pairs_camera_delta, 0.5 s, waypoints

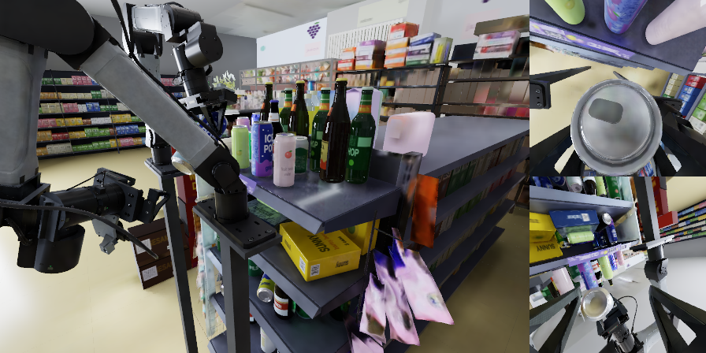R -260 30 528, 26 -11 96, -92 -34 21, 94. L -140 -116 602, 21 92 32, 76 5 -65, 65. Camera 482, 0 -94 -34

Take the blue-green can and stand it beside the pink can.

R: position x=+0 y=+0 z=+0 grip=+1 | L: position x=+129 y=-33 z=-75 rotation rx=+31.3 ry=+18.6 rz=-20.8 grip=-42
